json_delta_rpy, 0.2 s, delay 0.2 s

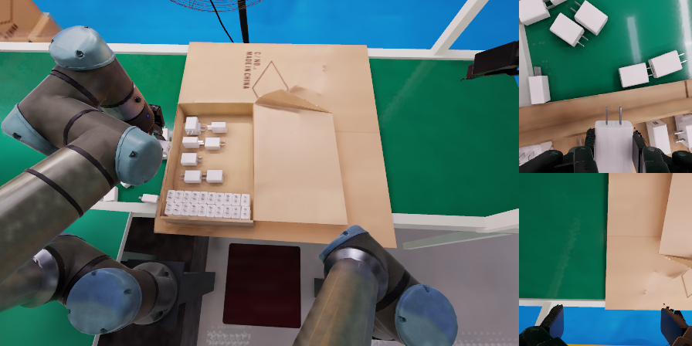R 378 -362 427, 51 -1 -86, 0 100 -1, 87. L 364 286 160, 0 0 -100, 99 -17 0, 34. Camera 70 -8 750, 36 4 -93, 5 -100 -2

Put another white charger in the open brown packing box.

{"right": {"grip": 1.00}, "left": {"position": {"x": 0.0, "y": 0.5, "z": 0.4}, "rotation": {"roll": 0.0, "pitch": -0.2, "yaw": 0.0}, "grip": 0.00}}
